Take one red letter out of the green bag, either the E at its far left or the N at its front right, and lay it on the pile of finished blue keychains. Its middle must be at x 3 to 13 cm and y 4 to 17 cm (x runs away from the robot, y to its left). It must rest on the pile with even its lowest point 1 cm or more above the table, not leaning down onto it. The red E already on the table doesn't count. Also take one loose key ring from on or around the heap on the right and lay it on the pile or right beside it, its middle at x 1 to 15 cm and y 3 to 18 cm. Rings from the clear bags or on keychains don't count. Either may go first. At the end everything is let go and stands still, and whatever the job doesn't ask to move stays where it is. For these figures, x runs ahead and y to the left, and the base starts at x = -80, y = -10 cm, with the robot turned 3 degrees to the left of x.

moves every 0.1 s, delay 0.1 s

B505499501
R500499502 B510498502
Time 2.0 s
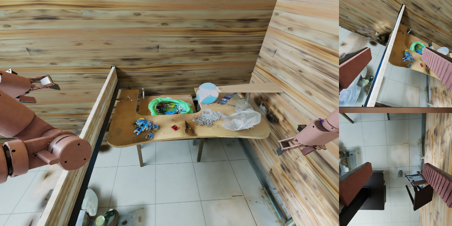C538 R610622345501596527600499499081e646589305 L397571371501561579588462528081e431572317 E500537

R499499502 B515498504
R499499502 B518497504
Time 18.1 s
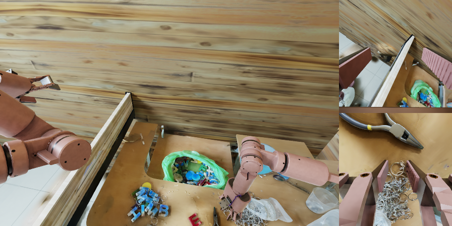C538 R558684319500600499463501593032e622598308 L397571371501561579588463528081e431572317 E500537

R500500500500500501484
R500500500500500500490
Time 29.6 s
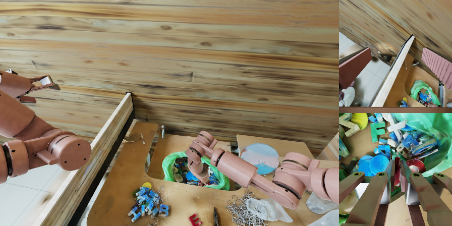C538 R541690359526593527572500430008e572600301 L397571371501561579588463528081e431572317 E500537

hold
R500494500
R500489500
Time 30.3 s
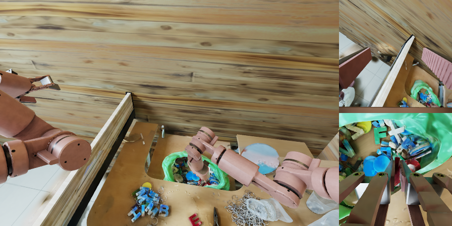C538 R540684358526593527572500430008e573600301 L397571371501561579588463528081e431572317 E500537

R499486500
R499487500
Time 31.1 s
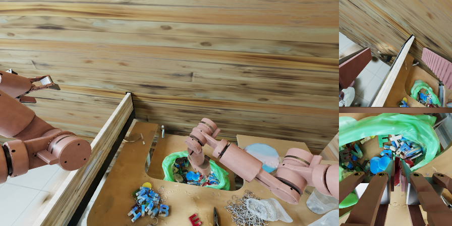C538 R540673357526593527572500430008e574599303 L397571371501561579588463528081e431572317 E500537

R497487497
R497488497
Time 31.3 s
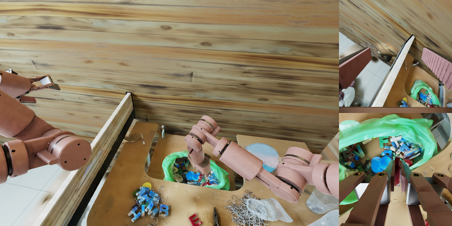C538 R539670357526593527572500430008e573599303 L397571371501561579588463528081e431572317 E500537

R496487497
R496487497
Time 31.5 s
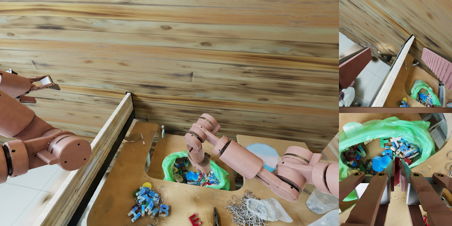C538 R539668356526593527572500430008e573598304 L397571371501561579588463528081e431572317 E500537

R498493499
hold
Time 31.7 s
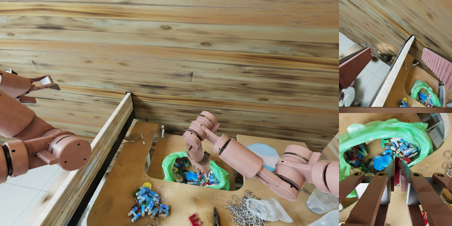C538 R538665355526593527572500430008e572597304 L397571371501561579588463528081e431572317 E500537

hold
hold
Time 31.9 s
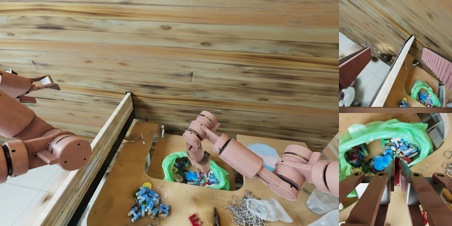C538 R538665355526593527572500430008e572597304 L397571371501561579588463528081e431572317 E500537

R499501503501500500500e501501500
R498504511506501501500e503504498
R494506520513501503500e507508496
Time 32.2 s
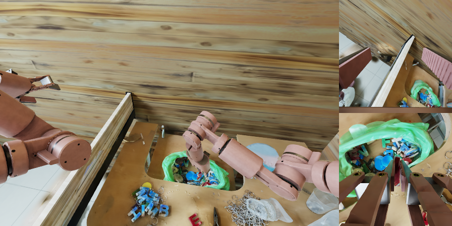C538 R537665357525592529571502430008e573598304 L397571371501561579588463528081e431572317 E500537

R488507526517500505500e510511494
R482507527520498507500e511514492
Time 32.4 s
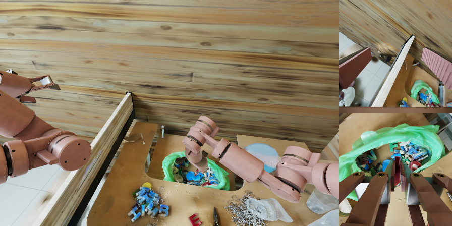C538 R535666362523589540571513431008e574599303 L397571371501561579588463528081e431572317 E500537

R472505525522496510500e513516490
R462503517522493513500e514516488
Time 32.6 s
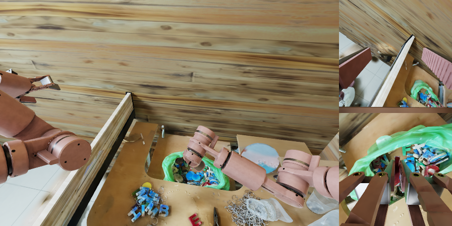C538 R529668369516582555570530435008e576602301 L397571371501561579588463528081e431572317 E500537

R452501506520489516500e516516488
R443501491517486519500e517516487
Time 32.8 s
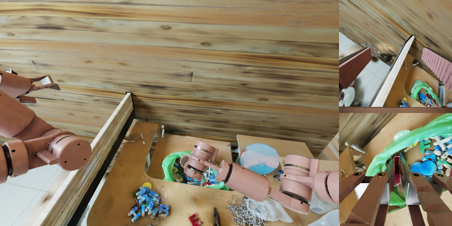C538 R519668372503573569569548446008e580606298 L397571371501561579588463528081e431572317 E500537

R439500475512484520500e516515486
R439500460508482520500e515513487
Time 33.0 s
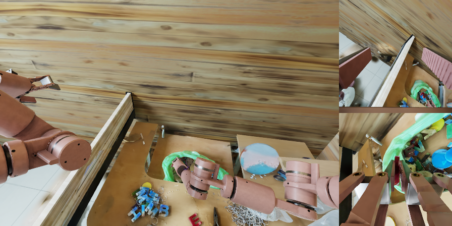C538 R506667369484563576565565461008e583609295 L397571371501561579588463528081e431572317 E500537

R444501450504482519500e514511488
R451501445501483516500e512510489
